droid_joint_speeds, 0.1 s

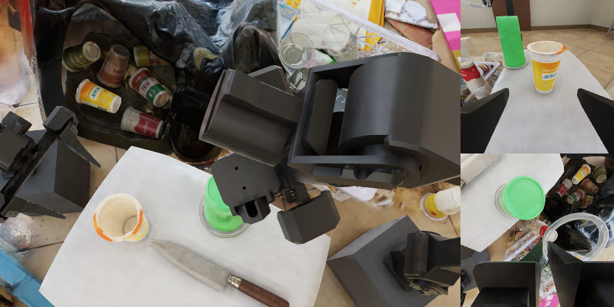R joints 42 90 101 -86 14 -42, 44 -80 444, 25 27 -93, 72 58 37, 5. L joints -33 3 15 -30 0 1, -44 183 344, -20 -93 -31, -98 21 -1, 86. Camera -119 -71 860, 35 8 -93, 26 -97 2

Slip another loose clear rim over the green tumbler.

[0.49, 0.09, 0.09, -0.05, -0.08, -0.13, 1.00, 0.00, 0.00, 0.00, 0.00, 0.00, 0.00, 0.00]
